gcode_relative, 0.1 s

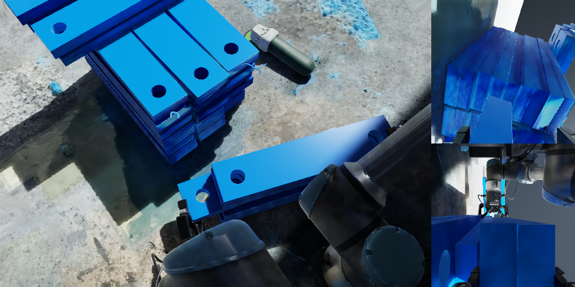R 210 -630 183, 28 96 5, -1 -5 100, 69. L 376 -72 149, 93 -38 -1, 12 27 96, 88. Camera 121 13 1100, 34 -24 -91, -57 -82 0

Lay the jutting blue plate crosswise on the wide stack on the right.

T1 G91 G1 X1.9 Y5.5 Z0.1 A0.0 B0.0 C0.0 S27.9
T2 G91 G1 X0.0 Y0.0 Z0.0 A-0.2 B0.0 C0.1 S87.6
